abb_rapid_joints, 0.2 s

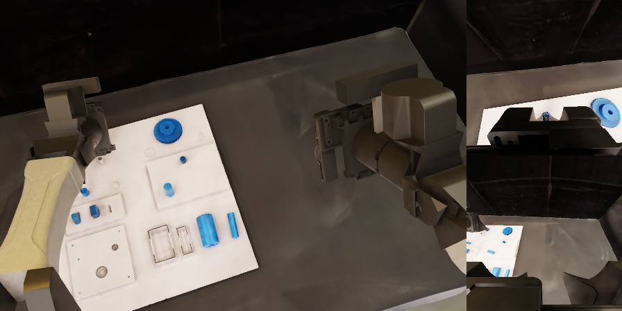R joints 0 72 71 -41 0 0, 339 -252 223, 75 0 -66, -1 -100 0, 74. L joints -12 140 118 -25 -2 -2, 592 132 32, 67 -10 -73, -15 -99 -1, 12. Camera 139 -5 766, 41 -14 -90, -33 -94 0
T_ROB_R: MoveAbsJ [-0.4,72.2,71.5,-40.5,0.0,0.1], vmax, fine, tool0;
T_ROB_R: g_MoveTo 74.0;
T_ROB_L: MoveAbsJ [-11.8,139.9,117.6,-24.9,-2.3,-1.8], vmax, fine, tool0;
T_ROB_L: g_MoveTo 12.0;

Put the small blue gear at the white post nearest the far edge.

T_ROB_L: MoveAbsJ [-11.8,140.3,117.9,-25.6,-2.5,-1.9], vmax, fine, tool0;
T_ROB_L: g_MoveTo 0.0;
